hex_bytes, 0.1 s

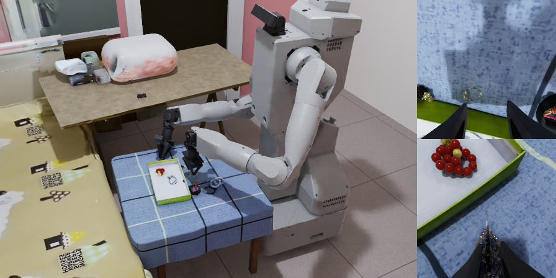R -237 1280 1714, -21 79 -57, -94 0 35, 18. L -80 1255 1566, -7 99 8, 46 11 -88, 39. Camera 1299, 0 56 83, 100 0 0

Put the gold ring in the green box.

800800800800800800C7C80D7C683B7908028D48EC
